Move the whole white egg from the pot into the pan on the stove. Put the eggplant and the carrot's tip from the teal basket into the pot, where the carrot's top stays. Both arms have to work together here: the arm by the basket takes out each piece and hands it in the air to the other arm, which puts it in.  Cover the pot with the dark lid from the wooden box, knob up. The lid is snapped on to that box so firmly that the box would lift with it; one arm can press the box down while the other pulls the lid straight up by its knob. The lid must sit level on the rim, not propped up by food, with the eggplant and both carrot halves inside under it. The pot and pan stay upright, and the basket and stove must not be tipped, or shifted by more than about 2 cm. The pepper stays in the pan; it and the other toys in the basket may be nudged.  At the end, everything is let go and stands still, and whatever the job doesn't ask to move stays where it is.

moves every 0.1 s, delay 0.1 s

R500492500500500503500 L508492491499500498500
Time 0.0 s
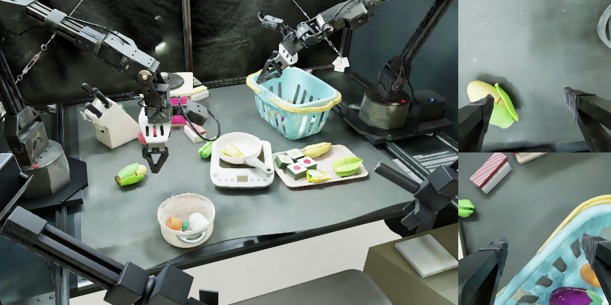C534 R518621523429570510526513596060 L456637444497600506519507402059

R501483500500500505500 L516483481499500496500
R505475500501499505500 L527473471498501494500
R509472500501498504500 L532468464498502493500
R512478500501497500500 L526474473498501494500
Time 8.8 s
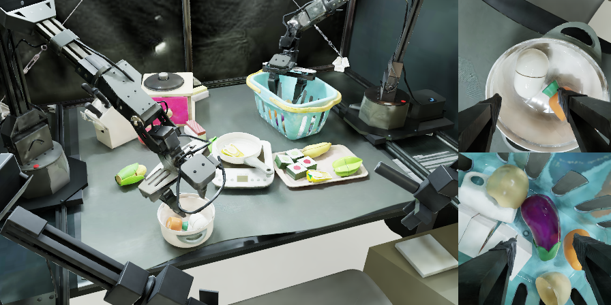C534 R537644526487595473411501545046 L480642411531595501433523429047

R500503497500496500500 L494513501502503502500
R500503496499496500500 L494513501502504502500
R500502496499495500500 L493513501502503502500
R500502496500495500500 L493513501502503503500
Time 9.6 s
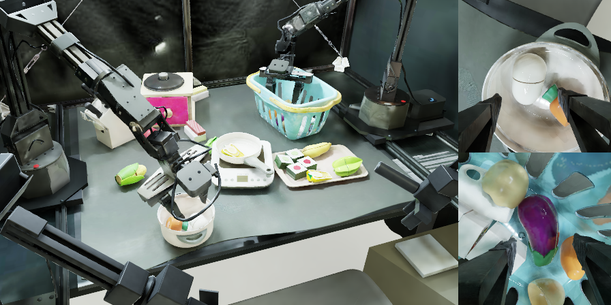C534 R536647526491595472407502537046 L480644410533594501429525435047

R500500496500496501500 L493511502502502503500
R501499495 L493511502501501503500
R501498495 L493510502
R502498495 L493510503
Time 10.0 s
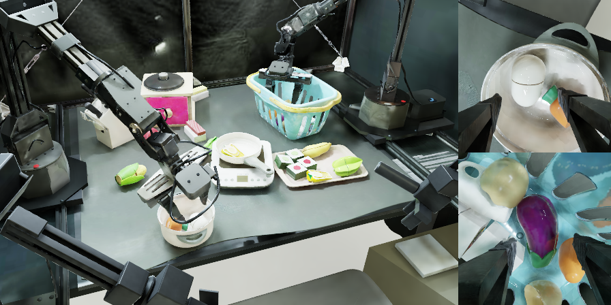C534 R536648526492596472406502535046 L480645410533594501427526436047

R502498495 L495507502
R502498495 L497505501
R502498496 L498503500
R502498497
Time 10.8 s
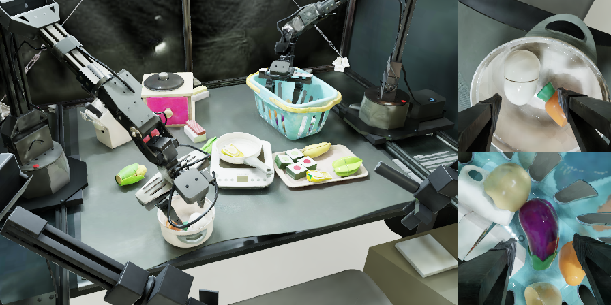C534 R536647525491595471406502533046 L478647410531595501427525437047

hold
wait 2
R501507500 L502505501
R501512500 L504511501
R501516500 L506514502
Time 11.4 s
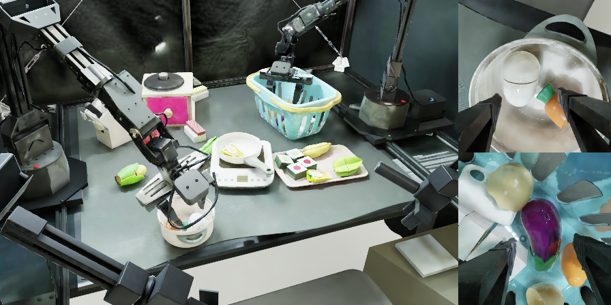C534 R537648525491595471406501533046 L479648410531595501426524437047

R502516501 L506513502
R502517501 L507513503
R501517501 L509513504
R503516502 L508511504
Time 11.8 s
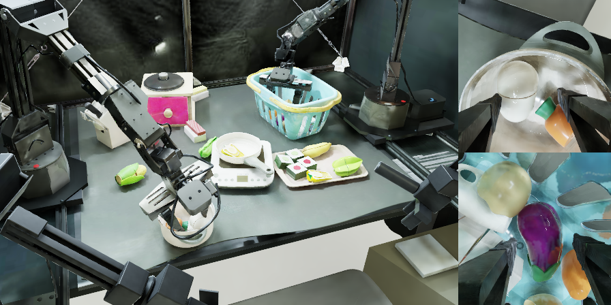C534 R536653525490595471406500533046 L480653410531595501425525438047

R504511502 L504507502
R503506502 L501504501
R503503502 L499502500
R503502502 L499502500
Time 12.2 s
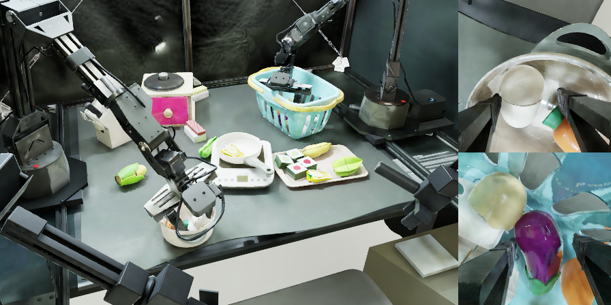C534 R536655525490595471406500533045 L482655411532595501426525438047

R503502502500501499469 L499501500500498501471
R503502502500501499469 L499501500500498501471
R501501502500500499481 L497502500500498501482
R501501502500500499482 L497503499500499501487
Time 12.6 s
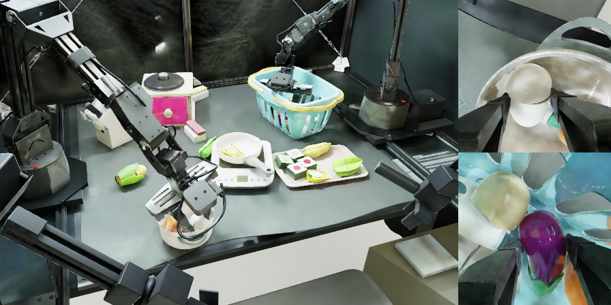C534 R537656525491595471406501533033 L483654411532595501426526438031

R502502502500501499482 L497503499500499501487
R501501502500500499482 L497503499500500501487
R501501502 L497503499
L497503498
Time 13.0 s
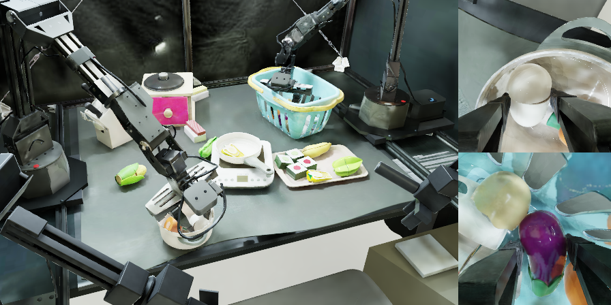C534 R537656524491595471406501533033 L483654411532595501427526437031

L497502499
L498502499
L497503499
L498502498
R498485502 L492487499500499501490
R495469501499501501490 L488471498500498501490
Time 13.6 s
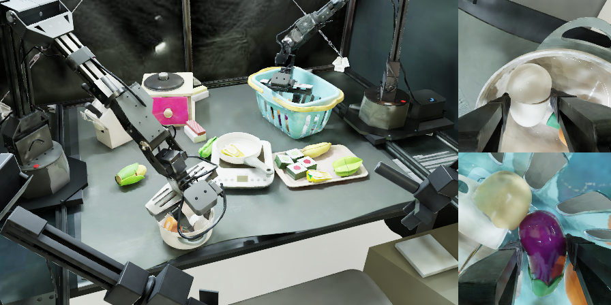C534 R538655525492595471405503533033 L482654411532595501427525437031

R495457500492502505490 L490458503500490501490
R495452499486502509490 L498451508499483499490
R496453498481503511490 L512450523498478498490
R496455496479503511490 L520451535498477498490
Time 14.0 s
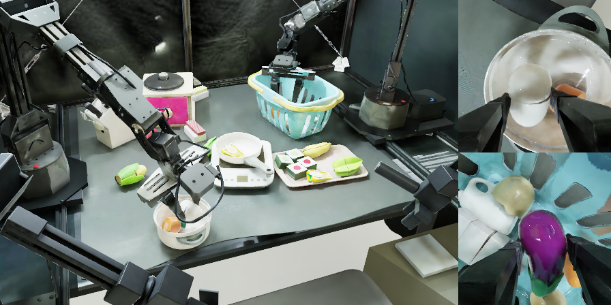C534 R538641525487590458406502533033 L478642413527596506436523426031

R494459492479503511490 L526455547498477498490
R491461490479503512490 L528457550499477497490
R488463487478503512490 L527459548499479497490
R488464485478503512490 L525460545499480497490
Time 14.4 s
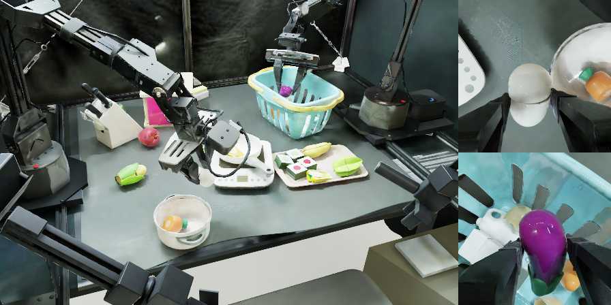C534 R537631523478577440407501536033 L485632427524596512455522413031

R486466484478503512490 L524464543499481498490
R486468482478503511490 L522467543499482498490
R485470482478503511490 L522469541499482498490
R487471480477503510490 L521470540500483498490
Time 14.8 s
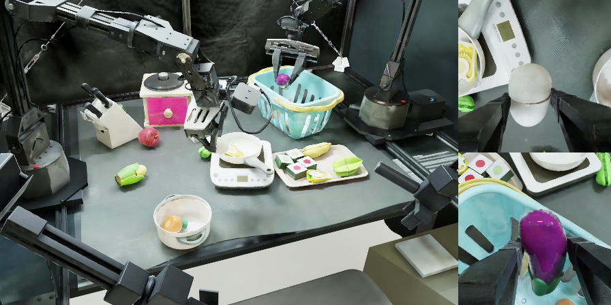C534 R533620517467555423408499538033 L492621441521596516475521406031

R487472480477503510490 L520470540500483499490
R487472480477503510490 L520470540500483499490
R487472480477503510490 L519470541500483498490
R487471479477503510490 L519469541500484498490
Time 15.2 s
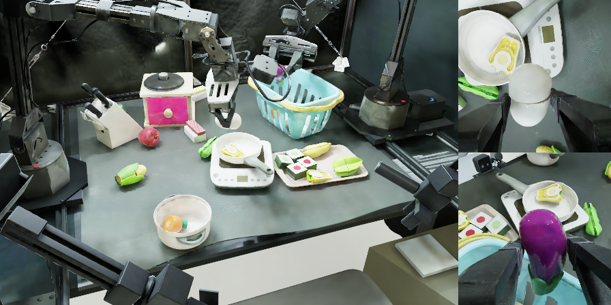C534 R528610511458525413410499543033 L499613454516597519495520402031

R488471478478502511490 L518469541500484498490
R488472478478501511490 L518468541500483498490
R492481485485501507490 L511477528500488498490
R497490491492500503490 L505484516501494497490
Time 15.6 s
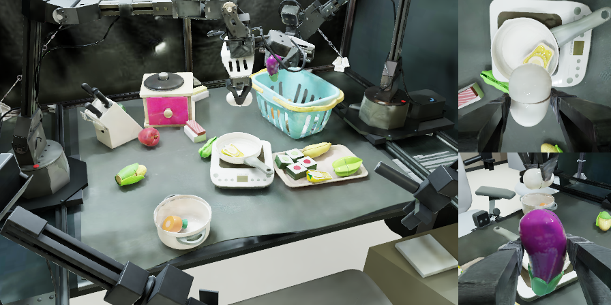C534 R525603506455502411411499545033 L504606465512597521510520403031

R499495495 L502489508501498497490
R500497495 L502490506
R501497495 L502490505
R501497495 L503490505501499497490
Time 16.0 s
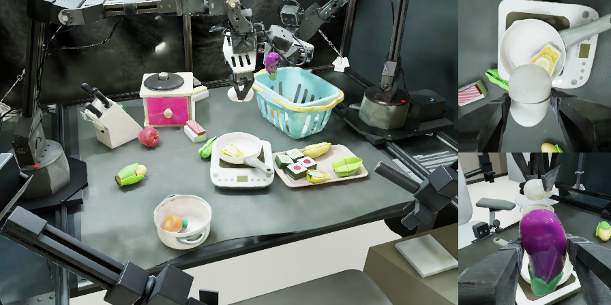C534 R524602505455497411411500545033 L505605467512597521513520403031

R501498496 L501492505
R500498498 L500494504
R500498499 L500495503
L500496502
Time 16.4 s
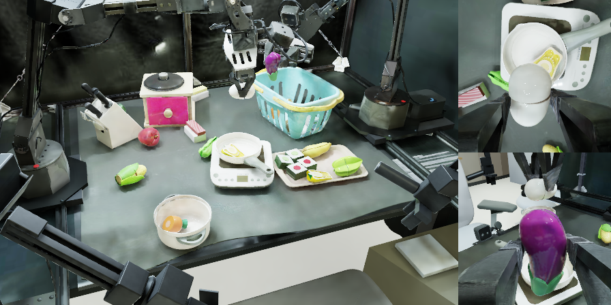C534 R524601504455497411411500545033 L506604467513597522513520403031

L499497501
L499497500
L499498500
L499498500
hold
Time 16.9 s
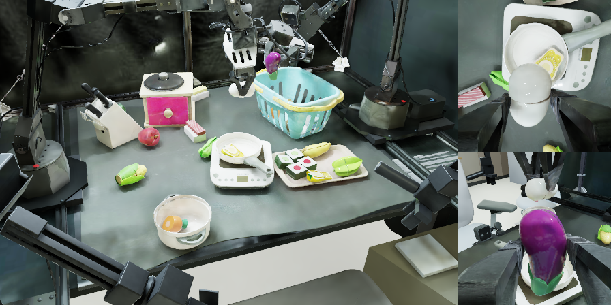C534 R524601504455497411411500545033 L506603468514597522514520403031

hold
hold
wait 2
L503513502499499501490
L508545509495496502490
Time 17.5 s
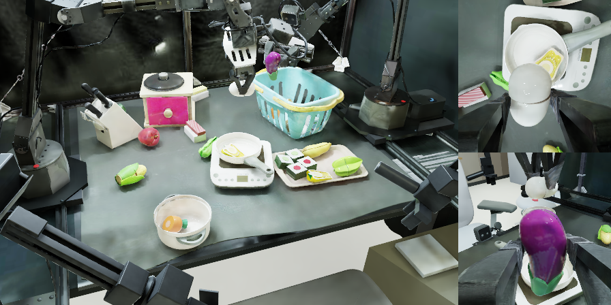C534 R524601504455496411411500545032 L506603468514596522514520403031

L511585517491493504490
L506614523489489505490
L498615522489488505490
L493587514491490504490
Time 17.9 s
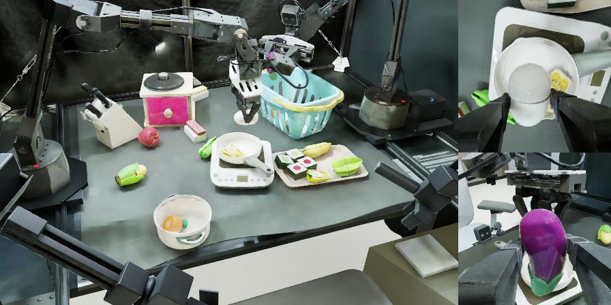C534 R524601504455496411411500545032 L508629474511598514523511403031

L494548505495495503490
L497522499497499502490
L498512496
L498510497
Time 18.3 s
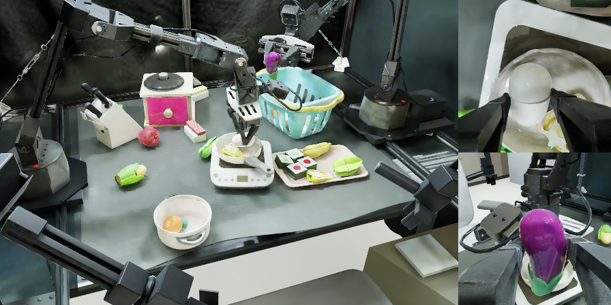C534 R524601504455496411411500545032 L507643477510599510530506405031

L497510498
L497510498
L498508498
L500504499
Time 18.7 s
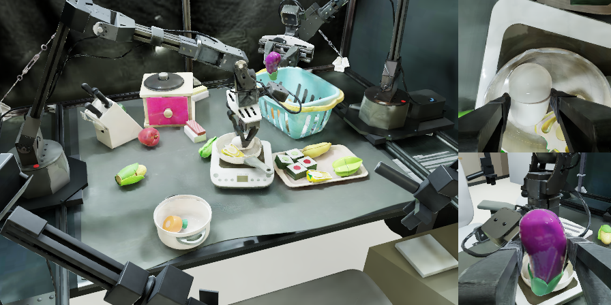C534 R524601504455496411411500545032 L507645477508599509530506405031

L499503499
hold
hold
hold
L499502499
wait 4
L500501500500500501514
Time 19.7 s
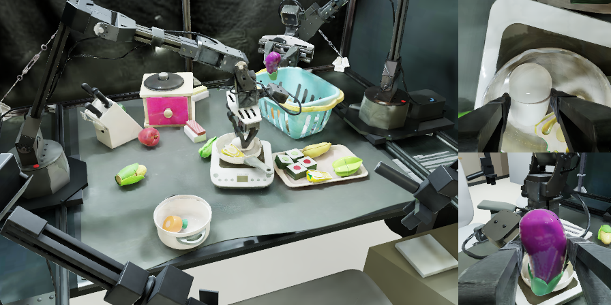C534 R524601504455496411411500545032 L507645476508599509529506405031

L500501499500500501509
L500500500500500501505
L501495500
L502495500
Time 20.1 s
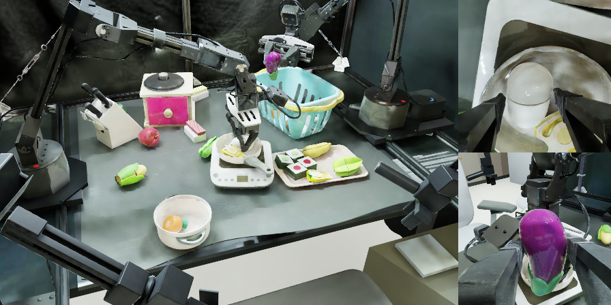C534 R524601504455496411411500545032 L506647476506599508529506405040

L502495501
L503496500
L503496501
L502496500
L501497500
L500487499503498496500
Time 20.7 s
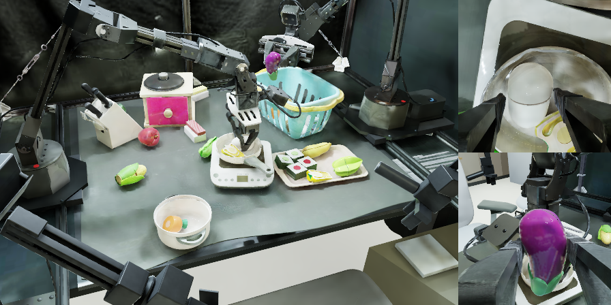C534 R524601504455497411410500545032 L506646476506599508529506405040

L500476498505497493500
L500474497509494488500
L497480497511493485500
L498485498513493484500
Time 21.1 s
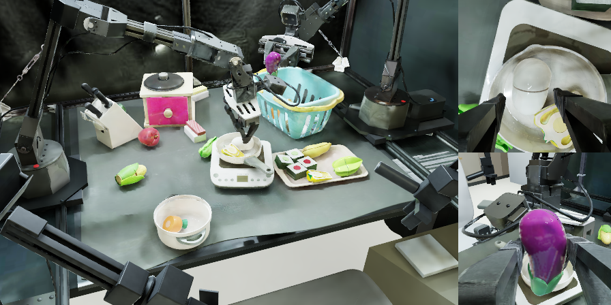C534 R524601504455497411410500545032 L507639476515597517536510407040

L499487500513493483500
L501488504513493484500
L502487507514493484500
L503487510514493484500
